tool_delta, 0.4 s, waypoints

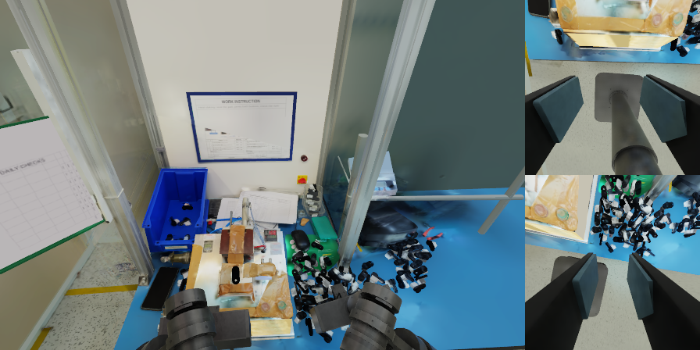R 181 610 290, 5 93 36, 97 -14 21, 29. L -101 598 224, 0 98 21, 100 -2 8, 57. Base. Camera 884, 0 58 81, 100 0 0

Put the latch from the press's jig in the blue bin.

R500500500 L500500500500500500499 B520499500
